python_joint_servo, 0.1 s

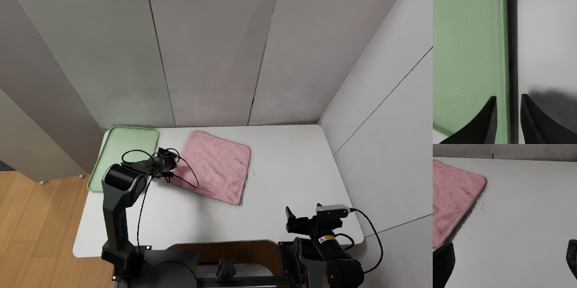R joints -10 -1 -27 10 65 -13, 108 -287 256, 84 4 -54, 6 -100 3, 100. L joints -23 117 -60 48 48 -51, 357 286 46, 22 50 -84, -10 -84 -53, 22. Camera -105 23 981, 55 -4 -84, -3 -100 2
right.servo_j([-0.182, -0.023, -0.479, 0.172, 1.137, -0.221])
right.gripper.move(0.100)
left.servo_j([-0.397, 2.043, -1.043, 0.841, 0.838, -0.887])
left.gripper.move(0.022)

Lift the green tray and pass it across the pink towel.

left.servo_j([-0.356, 2.090, -1.037, 0.897, 0.795, -0.927])
left.gripper.move(0.021)
